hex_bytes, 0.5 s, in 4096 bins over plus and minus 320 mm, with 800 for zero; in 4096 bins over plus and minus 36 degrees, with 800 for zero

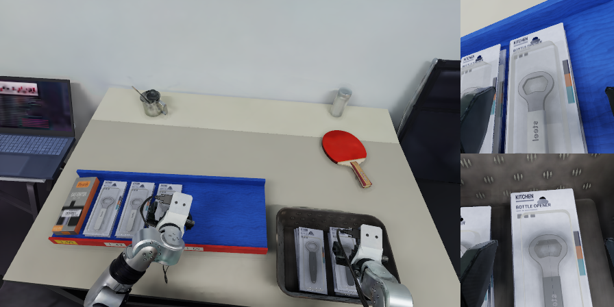R 332 697 256, 14 72 68, 98 -1 -19, 77. L -141 669 347, -14 55 82, 91 40 -11, 79. Camera 774, 2 78 63, 100 -3 0

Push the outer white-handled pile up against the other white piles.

80080080080080080008777780384992479A848000
